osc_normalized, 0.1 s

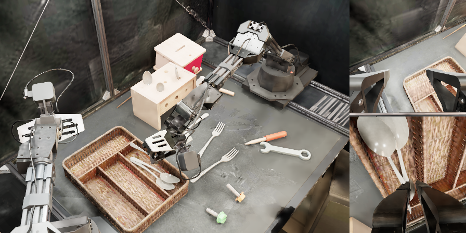R 43 149 84, 29 28 -91, 14 93 34, 6. L 229 330 220, 66 -38 -65, -50 -87 0, 60. Camera -464 611 917, 49 -53 -69, -74 -67 0

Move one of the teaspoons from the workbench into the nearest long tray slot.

[-0.006, 0.002, -0.019, -0.004, -0.006, -0.002, 1.00, 0.000, 0.000, 0.000, 0.000, 0.000, 0.000, -1.00]
